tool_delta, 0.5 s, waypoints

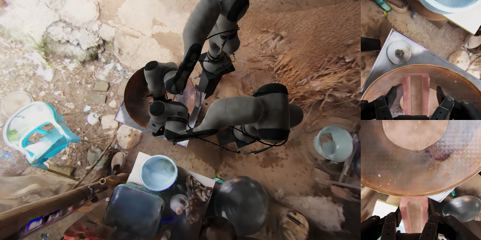R -111 1075 276, 8 91 -41, 99 -1 16, 47. L -99 1073 199, 0 100 -1, -99 0 -16, 76. Camera 1413, 0 98 20, 100 0 0

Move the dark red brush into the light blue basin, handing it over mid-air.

R500500500500500500460 L501499501500500500457
